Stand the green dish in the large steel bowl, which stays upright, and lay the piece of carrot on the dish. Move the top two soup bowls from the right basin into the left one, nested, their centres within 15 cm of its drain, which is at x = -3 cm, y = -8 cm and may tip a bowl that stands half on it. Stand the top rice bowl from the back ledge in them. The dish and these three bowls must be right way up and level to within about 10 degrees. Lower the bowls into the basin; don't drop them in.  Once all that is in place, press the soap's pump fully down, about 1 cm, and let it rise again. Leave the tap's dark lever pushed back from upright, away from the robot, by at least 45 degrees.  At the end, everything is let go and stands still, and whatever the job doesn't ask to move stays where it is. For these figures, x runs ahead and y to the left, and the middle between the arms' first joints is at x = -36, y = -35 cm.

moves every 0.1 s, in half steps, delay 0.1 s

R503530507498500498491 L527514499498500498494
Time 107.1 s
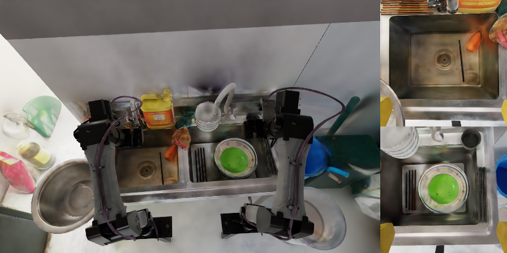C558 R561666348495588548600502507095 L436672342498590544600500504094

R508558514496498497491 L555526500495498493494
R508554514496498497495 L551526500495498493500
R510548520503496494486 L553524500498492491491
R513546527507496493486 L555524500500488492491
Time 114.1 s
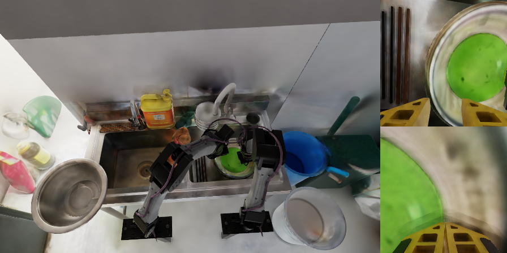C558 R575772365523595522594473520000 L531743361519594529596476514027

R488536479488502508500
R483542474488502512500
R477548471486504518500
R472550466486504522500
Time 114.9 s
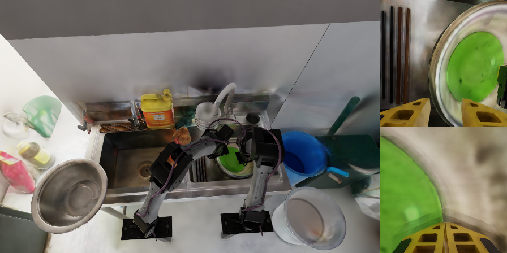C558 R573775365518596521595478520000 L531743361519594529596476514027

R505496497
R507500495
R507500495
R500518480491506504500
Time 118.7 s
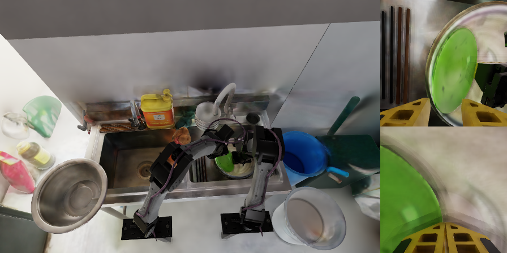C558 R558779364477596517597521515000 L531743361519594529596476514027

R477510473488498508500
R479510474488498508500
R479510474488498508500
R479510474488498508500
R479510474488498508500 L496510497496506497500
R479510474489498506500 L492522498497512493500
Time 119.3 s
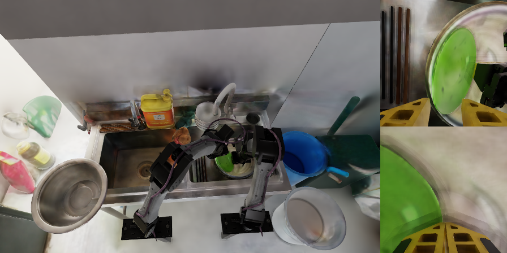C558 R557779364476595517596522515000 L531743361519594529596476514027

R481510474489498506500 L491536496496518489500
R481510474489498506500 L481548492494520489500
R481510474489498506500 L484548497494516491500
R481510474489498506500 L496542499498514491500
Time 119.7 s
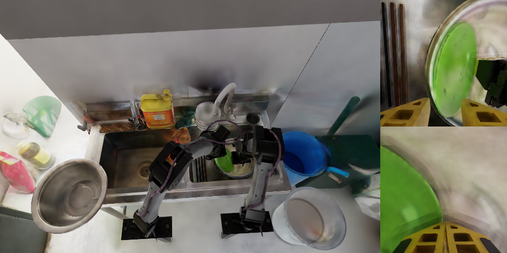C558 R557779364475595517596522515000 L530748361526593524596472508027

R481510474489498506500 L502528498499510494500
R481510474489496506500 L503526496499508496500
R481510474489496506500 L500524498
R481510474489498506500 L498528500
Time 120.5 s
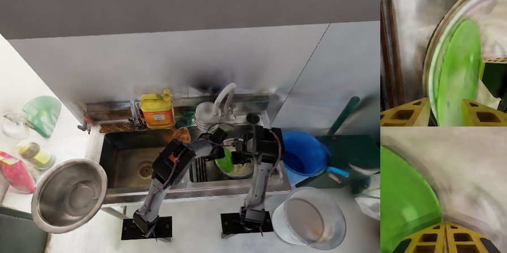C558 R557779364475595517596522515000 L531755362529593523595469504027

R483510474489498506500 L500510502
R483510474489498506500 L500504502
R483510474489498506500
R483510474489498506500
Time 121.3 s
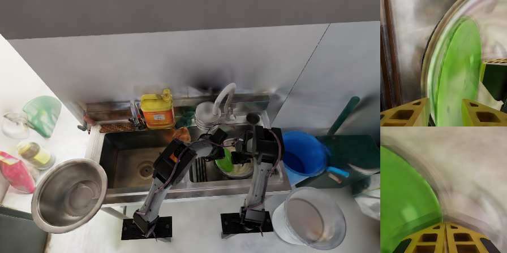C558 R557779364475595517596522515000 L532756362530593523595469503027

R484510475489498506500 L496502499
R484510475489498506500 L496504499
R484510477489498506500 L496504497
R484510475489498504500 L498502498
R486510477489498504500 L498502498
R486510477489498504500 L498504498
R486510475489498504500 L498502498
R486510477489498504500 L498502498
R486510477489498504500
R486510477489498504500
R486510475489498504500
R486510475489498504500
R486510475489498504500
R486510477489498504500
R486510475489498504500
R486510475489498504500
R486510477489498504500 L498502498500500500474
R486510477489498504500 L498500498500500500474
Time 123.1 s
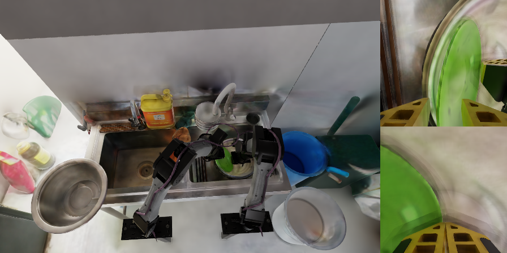C558 R556779364475595517596523515000 L531757362529593523595469504010

R486510477489498504500 L500500500500500500491
R486510477489498504500
R486510475489498504500
R486510475489498504500
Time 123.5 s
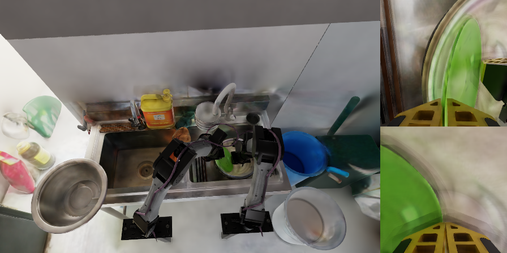C558 R556779364475595517596523515000 L532757362530593522595468504002

R486510477489498504500
R486510475489498504500
R486510475489498504500
R486510475489498504500
R486510477489498504500
R486510477489498504500
R486510477489498504500
R486510475489498504500
R507492485491498502500
R528476493496500499500
R545454498499500496500
R559432511506500491500
R562420528512500488500
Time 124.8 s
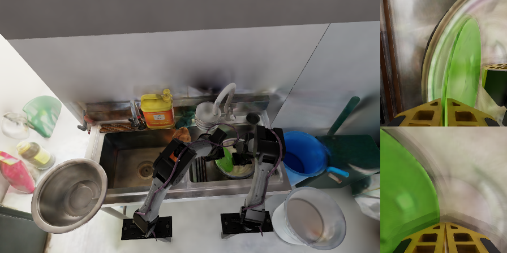C558 R558778360474596512596525514000 L532757362531593522595468504002

R569392542520498481500 L496474489
R578374541521496477500 L492450480
R581356532521498475514 L484418468
R581348522521498475506 L479388461502496498499
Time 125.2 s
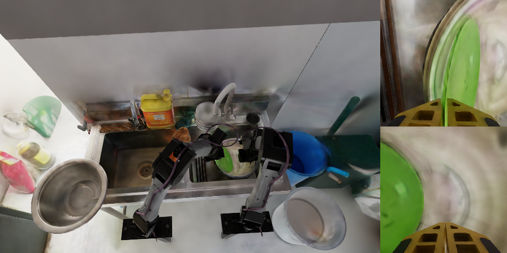C558 R568763363479596517597518514003 L530754360529593522595469504002

R566348496518500479507 L480364455503494493499
R550352475516502481500 L482352456505492485499
R538352458513504484513 L482350458504488480499
R531356447513504486510 L480352455502486478499
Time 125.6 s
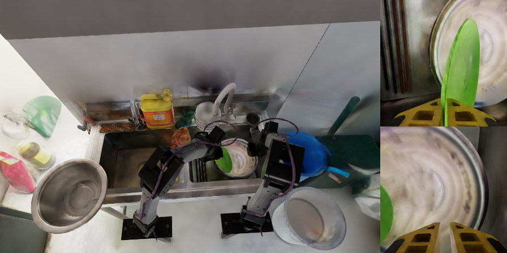C558 R575741362486595527598510514013 L526735354532592525594466506002

R527364436510506488514 L484372458502488478499
R523368431509506487509 L486390459500490480499
R518408450506504491505 L493428470499494485499
R513442472503502493500 L500458480498496489499
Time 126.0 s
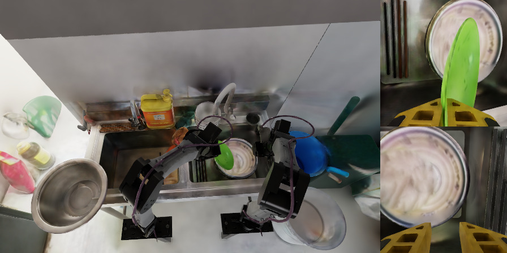C558 R577723353490594532599507511026 L523718349537588529590459510002

R513468494503500493500 L504476489498498491499
R516474503506500491500 L508480491500500492499
R519472510508500489500 L509478496502500492499
R520472512510500490500 L509476496502500492499
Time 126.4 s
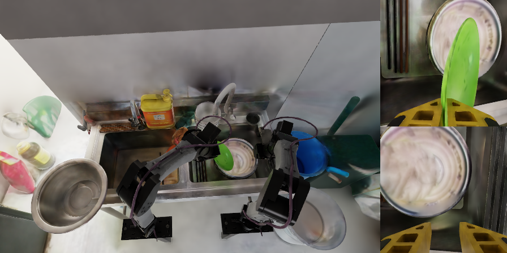C558 R576723350489595529599508511026 L522718348537589527590459512002

R518472514510500492500 L509476498502500492499
R514476511509500494500 L506478499503500493499
R509484508505500495500 L504484501503500494499
R504494503 L504492503
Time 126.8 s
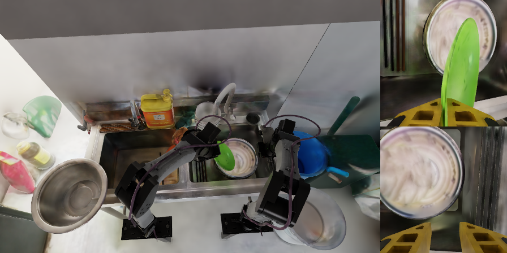C558 R578720352492594532599504512026 L523716347539588527589457512002

L504498503
L502502502
L501502504
L501502504
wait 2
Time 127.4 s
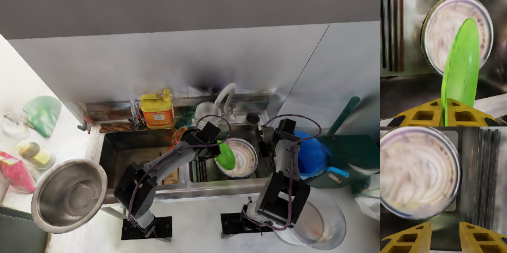C558 R579719352493594532599503512026 L523715347540587528589455512002

hold
hold
hold
R502474488504502501510 L480490496500492500499
R503446474508504502510 L459476490500484500499
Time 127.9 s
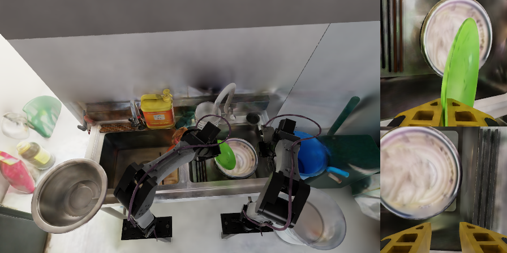C558 R579719352493594532599503512030 L524715347540587528589455512002

R504432468508504502505 L450470486500480500499
R505410454510504502509 L420444483502468498499
R500402445507504503509 L392432481504458501499
R498408438503502505511 L366428476501448504499
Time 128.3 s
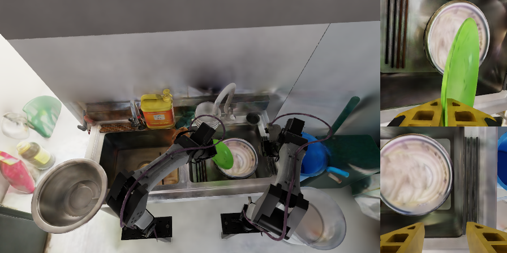C558 R582707348497592539600499508041 L517709345541585532586452519002

R493418442501500504507 L359428473501446504499
R486456459497498507500 L371446473498450508499
R483490472494496509500 L381468471494456509499
R481508484494496509500 L393480473492460509499
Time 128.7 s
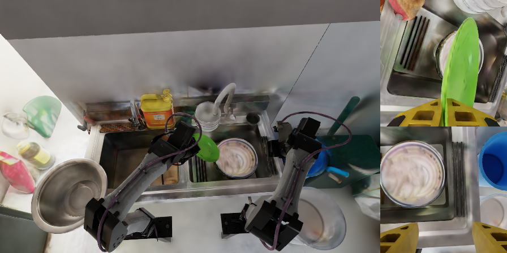C558 R583693342501590543600497505049 L499695342534582546577448536002

R485510491497498507500 L419492478492470509499
R489508494498498508500 L419490478494472509499
R491508496499498506500 L414486480495472507499
R493506497499498506500 L402480479497466507499
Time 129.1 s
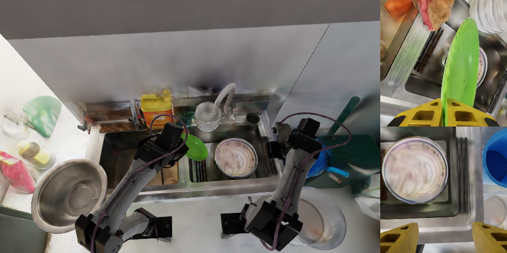C558 R582694340499591541600499506049 L487691340526583549571449548002

R494506497 L422484483499474506499
R496506497 L424482481499474506499
R498506498 L418482482499474506499
R498506498 L404480482499470506499
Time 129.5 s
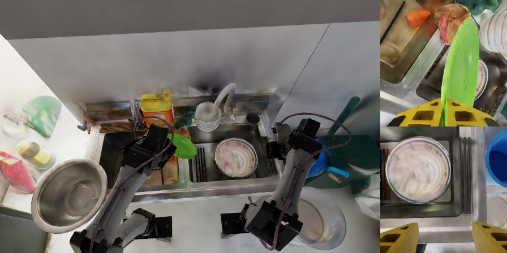C558 R581694340496591541600501507049 L475688338518583552564450558002

L426480482499478504499
L430480481499482504499
L428480482499482504499
L414476482501478504499
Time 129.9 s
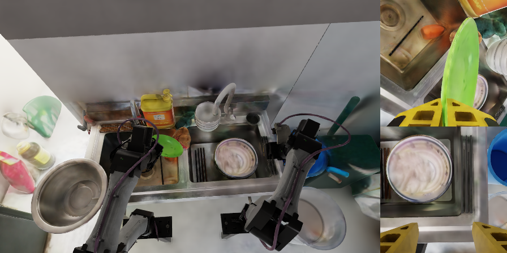C558 R581694340496591541600501507049 L460687336508584554553451569002

L436476484501486504499
L438476482502486502499
L434476481502486502499
L418476480502480502499
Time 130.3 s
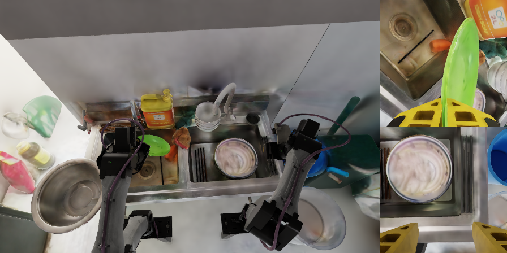C558 R581694340496591541600501507049 L450685335502584555545450574002

L440476482502488502499
L445476481502490502499
L439478478502488502499
L423480475502480502499
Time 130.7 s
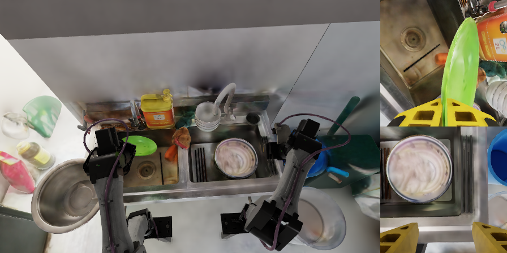C558 R581694340496591541600501507049 L437682332494583555535450579002

L443484481500486502499
L446486482500488500499
L441484477502486500499
L424482469502480500499
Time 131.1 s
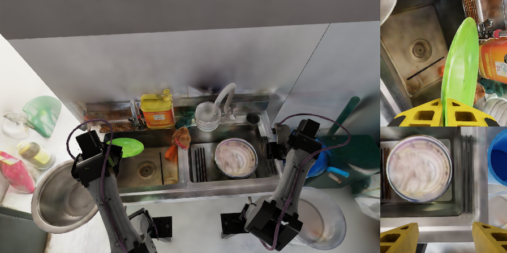C558 R581694340496591541600501507049 L426681329486583555524449583002

L445484477502488500499
L450486476502488500499
L447488469502486498499
L431488458502480498499
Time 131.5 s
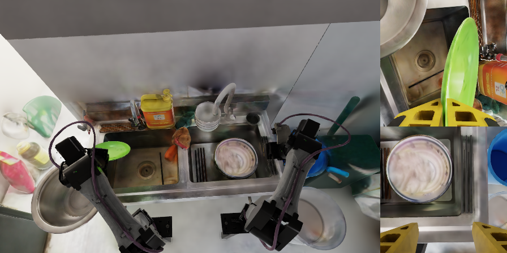C558 R581694340496591541600501507049 L413680323479582553511448585002

L449488470502486500499
L453490469502488500499
L452490462504486501499
L436490451504478499499
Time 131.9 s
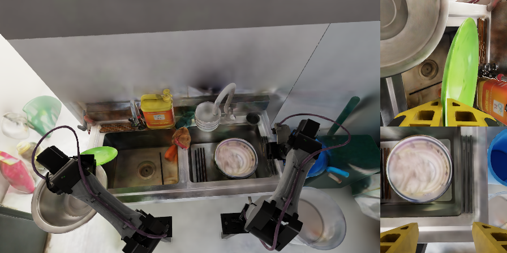C558 R581694340496591541600501507049 L404680318474582550501448585002

L452492464504486501499
L454492465504488501499
L451492460506486501499
L436492449506478501499
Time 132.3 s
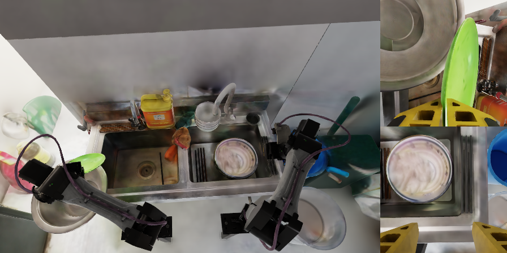C558 R581694340496591541600501507049 L395680310469582547488447584002

L450492464504486501499
L449498466506486503499
L446504463506486503499
L436512451506480503499
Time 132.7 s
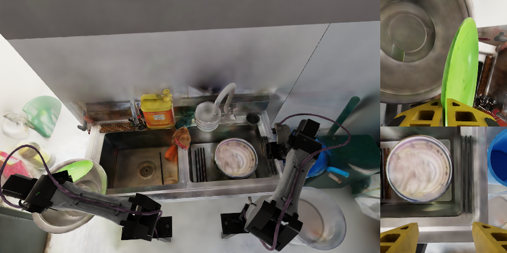C558 R581694340496591541600501507049 L387682302464583544477447581002

L449512466504486503499
L463534479504492503499
L478554490
L482566488502498500499
